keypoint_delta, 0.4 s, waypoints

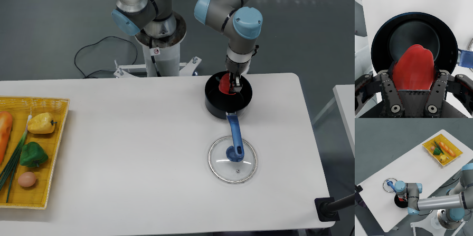R 191 886 578, 0 100 0, 7 -1 -100, 59. Camera 1009, 0 89 45, 100 0 0

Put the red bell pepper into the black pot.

R501535500504500460498500540
